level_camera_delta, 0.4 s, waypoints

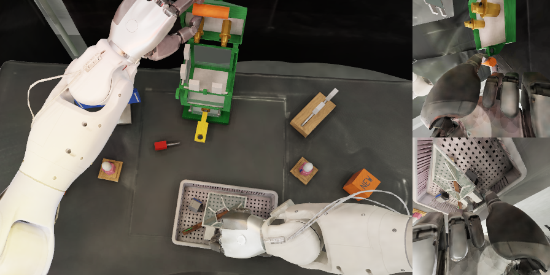R 57 897 45, -12 97 20, 98 15 -15, 35, tips -50 -71 199, -47 -116 199, -25 -77 96, -5 -80 91, 13 -87 82. L -13 572 422, 70 39 59, 7 -87 49, 18, tips -42 82 193, -43 109 194, -25 77 98, -4 79 93, 14 85 83. Camera 950, 0 95 30, 100 0 0

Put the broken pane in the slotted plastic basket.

R507459503500500500502t500500500i500500500r500500500 L500500500500500500482t500500500i500500500m500500500r500500500
